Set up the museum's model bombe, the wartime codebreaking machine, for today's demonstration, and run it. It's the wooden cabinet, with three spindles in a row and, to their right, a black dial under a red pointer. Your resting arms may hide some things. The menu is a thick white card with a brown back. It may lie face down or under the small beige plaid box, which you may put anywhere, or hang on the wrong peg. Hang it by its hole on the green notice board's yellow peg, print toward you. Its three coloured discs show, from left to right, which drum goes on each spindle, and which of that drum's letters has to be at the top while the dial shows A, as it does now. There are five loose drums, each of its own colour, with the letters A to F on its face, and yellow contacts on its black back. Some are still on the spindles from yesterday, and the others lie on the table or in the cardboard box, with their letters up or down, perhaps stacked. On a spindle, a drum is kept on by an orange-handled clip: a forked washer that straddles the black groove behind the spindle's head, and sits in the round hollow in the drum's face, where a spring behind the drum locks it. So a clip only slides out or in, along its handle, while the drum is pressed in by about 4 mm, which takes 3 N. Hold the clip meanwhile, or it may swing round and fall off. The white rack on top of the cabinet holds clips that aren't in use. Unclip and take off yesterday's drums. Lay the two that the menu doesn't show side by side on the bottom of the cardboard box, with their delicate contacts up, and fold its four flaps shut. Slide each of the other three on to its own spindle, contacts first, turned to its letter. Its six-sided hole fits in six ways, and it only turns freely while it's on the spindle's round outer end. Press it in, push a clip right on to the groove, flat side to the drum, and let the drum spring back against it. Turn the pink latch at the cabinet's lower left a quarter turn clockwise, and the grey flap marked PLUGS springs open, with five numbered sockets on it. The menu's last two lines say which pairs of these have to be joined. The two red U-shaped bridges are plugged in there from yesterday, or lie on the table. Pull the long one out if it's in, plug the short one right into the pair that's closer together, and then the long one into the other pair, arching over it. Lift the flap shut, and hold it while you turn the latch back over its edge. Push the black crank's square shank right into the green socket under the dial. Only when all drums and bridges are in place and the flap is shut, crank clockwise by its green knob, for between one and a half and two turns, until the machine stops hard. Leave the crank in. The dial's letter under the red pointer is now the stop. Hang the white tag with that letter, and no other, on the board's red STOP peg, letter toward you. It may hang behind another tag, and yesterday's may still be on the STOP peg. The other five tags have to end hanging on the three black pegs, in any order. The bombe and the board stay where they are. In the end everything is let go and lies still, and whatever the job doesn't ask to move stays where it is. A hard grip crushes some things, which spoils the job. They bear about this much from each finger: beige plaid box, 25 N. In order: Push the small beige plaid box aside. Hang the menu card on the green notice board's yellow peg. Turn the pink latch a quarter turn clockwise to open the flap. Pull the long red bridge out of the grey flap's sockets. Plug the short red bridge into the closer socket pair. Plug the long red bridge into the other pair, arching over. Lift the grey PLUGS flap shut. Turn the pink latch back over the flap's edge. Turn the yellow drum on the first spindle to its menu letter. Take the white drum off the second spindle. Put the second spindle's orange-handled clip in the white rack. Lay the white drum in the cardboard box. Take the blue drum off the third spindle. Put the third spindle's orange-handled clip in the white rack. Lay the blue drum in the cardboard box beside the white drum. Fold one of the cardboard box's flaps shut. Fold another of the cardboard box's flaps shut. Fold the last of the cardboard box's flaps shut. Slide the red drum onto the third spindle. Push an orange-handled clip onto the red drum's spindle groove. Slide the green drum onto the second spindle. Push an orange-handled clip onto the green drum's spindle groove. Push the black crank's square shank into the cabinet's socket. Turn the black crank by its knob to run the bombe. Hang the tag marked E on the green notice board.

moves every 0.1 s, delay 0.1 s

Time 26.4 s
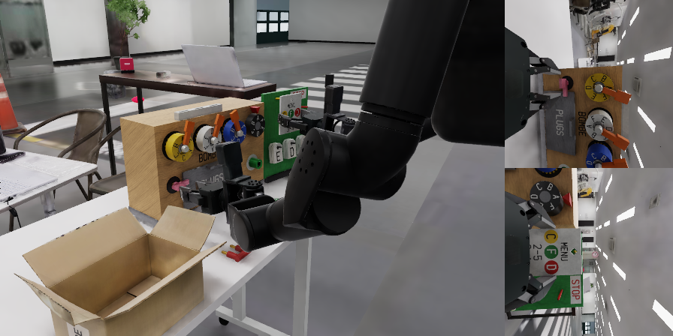C520 R525569563431486571572499570092e632541503 L461596480429512569570500572040e534547380

hold
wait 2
R496499503
R494500505
R494501507
R494502508
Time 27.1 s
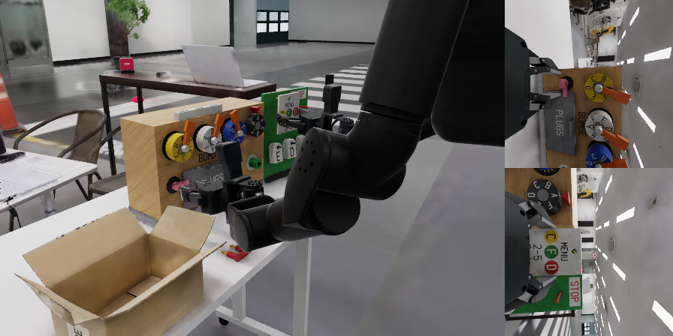C520 R524569564430486570571499570092e631541503 L461596479429512569570500572040e533547380

R494501508
R494501507
R494501507
R494501507
R493501508
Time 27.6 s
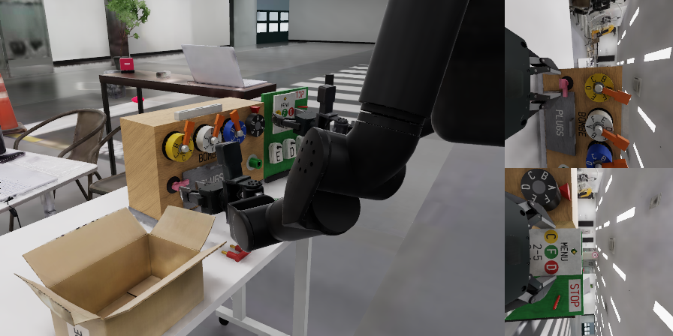C520 R521569568430486570571499570092e626541503 L461596479429512569570500572040e533547380

R494501507
R495501507
R496501505
R496502505
R495503505
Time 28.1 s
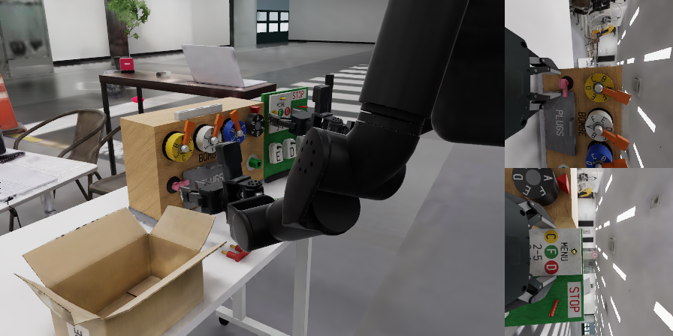C520 R518570571430486570571499570092e622542504 L461596479429512569570500572040e533547380

R496503505
R498501503
hold
hold
hold
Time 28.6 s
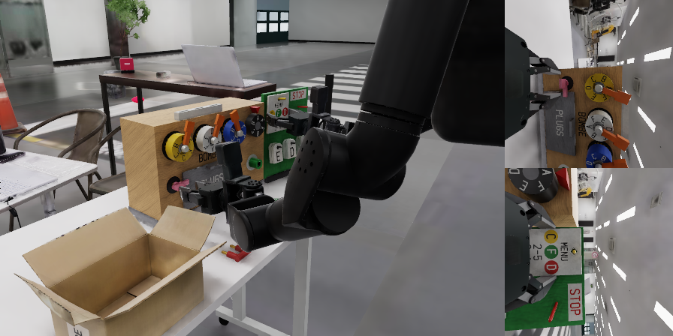C520 R517570572431485570571499570092e620542504 L461596479429512569570500572040e533547380

R501501500499499500514
R501501500499499500509
R501501500500500499506
R501502499
R510502490 L494501506
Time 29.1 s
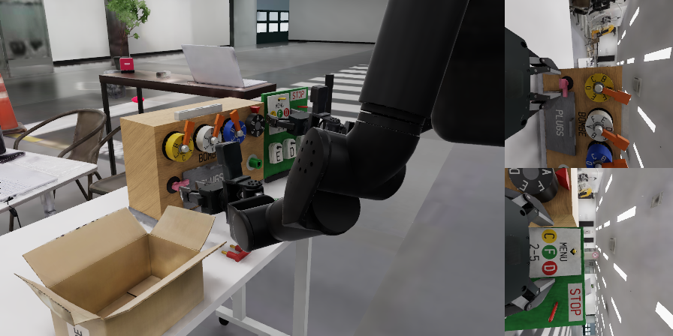C520 R517571572430486570571500570101e621541504 L461596479429512569570500572040e533547380

R518504482 L489502510
R516506483 L490500511
R512505485 L492499508e490496510
R511503487 L494500507e490496508
R510503488 L496500507
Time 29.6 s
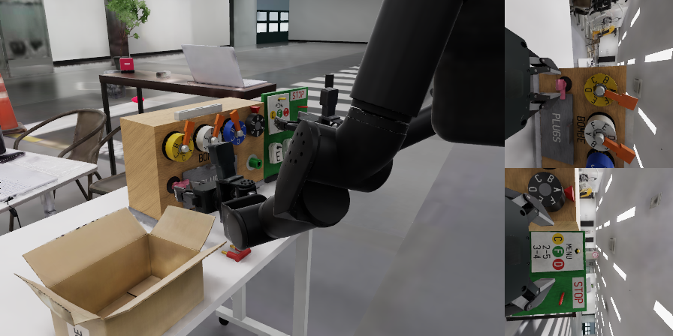C520 R523571566430486570571499570100e628542502 L457597483429512569569500572040e531546385

R508503490 L497500505
R506502492 L498500505
R506502493 L498500504
R504501494 L499500503
R502501496 L498500504
